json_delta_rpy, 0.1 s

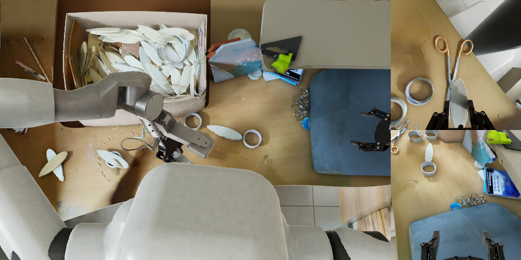R 284 -408 152, 36 61 -71, 93 -33 18, 69. L 225 61 67, -31 -23 -92, -86 49 16, 28. Camera 52 6 1021, 25 0 -97, 1 -100 0

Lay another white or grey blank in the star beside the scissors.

{"right": {"grip": 1.00}, "left": {"position": {"x": -0.3, "y": -5.7, "z": -0.9}, "rotation": {"roll": 0.3, "pitch": 0.5, "yaw": 3.1}, "grip": 0.00}}
